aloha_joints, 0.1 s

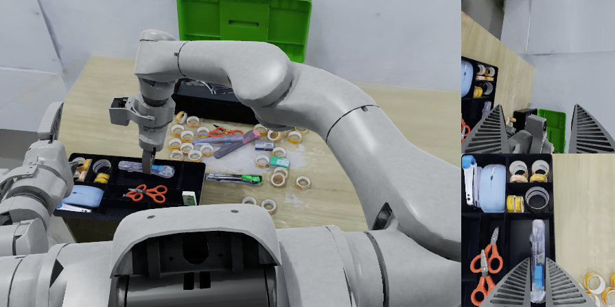R joints 6 15 -121 -40 71 -49 42, 545 141 47, 4 19 -98, 98 -19 0, 22. L joints 126 -12 -10 -167 -96 12 56, 440 266 277, 93 3 -36, 36 2 93, 119. Camera -169 -13 903, 65 -5 -76, -8 -100 0
[2.198, -0.204, -0.172, -2.909, -1.674, 0.203, 0.970, 0.99, 0.112, 0.269, -2.111, -0.706, 1.232, -0.856, 0.737, 0.19]

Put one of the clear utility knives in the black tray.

[2.198, -0.204, -0.172, -2.909, -1.674, 0.203, 0.970, 0.99, 0.085, 0.251, -2.067, -0.719, 1.186, -0.861, 0.722, 0.30]
